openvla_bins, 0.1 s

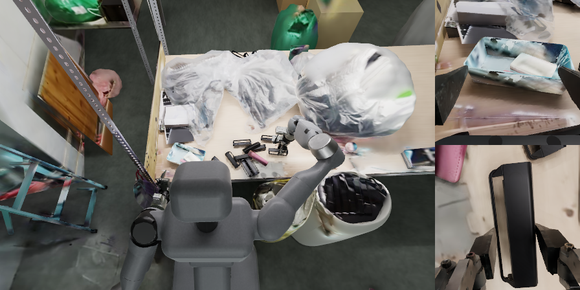R 384 42 1472, -10 50 86, 11 -86 51, 42. L -247 151 1314, 16 -68 71, 99 12 -11, 88. Camera 1339, -2 -51 -86

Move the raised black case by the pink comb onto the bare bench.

128 130 131 128 128 128 0 128 128 128 128 128 128 255
